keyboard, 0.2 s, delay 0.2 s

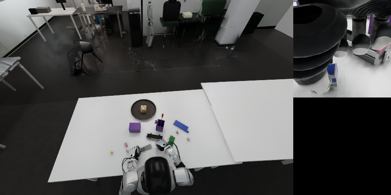R 80 1043 316, -15 99 -6, 53 3 -85, 18, tips -6 -85 129, -7 -116 130, 4 -79 86, 19 -84 84, 33 -87 74. L -78 1042 293, 51 80 33, -37 -15 92, 18, tips -10 81 133, -13 112 133, -1 79 85, 14 83 83, 28 83 77. Camera 1062, -1 77 64, 100 2 0

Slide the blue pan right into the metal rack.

R> z18 thumb -2 5 2 index -1 -7 2 L> x18
